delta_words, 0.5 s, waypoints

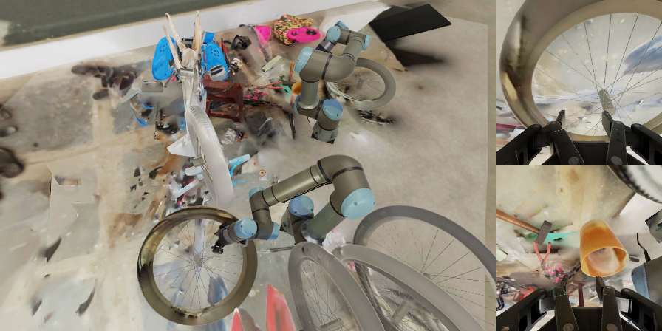R 339 1381 1490, -56 78 -27, 37 -5 -93, 46. L -151 1458 477, -48 87 10, -21 0 -98, 61. Camera 1590, 0 86 52, 100 0 0

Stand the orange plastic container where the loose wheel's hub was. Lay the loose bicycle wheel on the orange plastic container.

R left 3 down 29 near 6 tipnear 1 ccw 2 tipleft 1 close 1 L left 52 down 21 near 63 ccw 2 tipleft 3 close 3
